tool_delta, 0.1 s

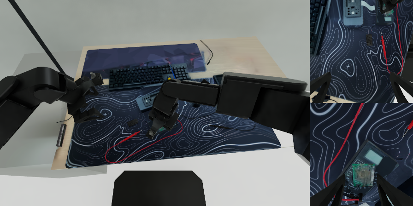R 33 559 225, -1 100 0, -84 -1 54, 53. L -204 423 243, 41 90 16, 36 0 -93, 99. Base. Camera 601, 0 86 51, 100 0 0

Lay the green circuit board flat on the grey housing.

R499501501500500500501 L500500500500500500500 B500500500
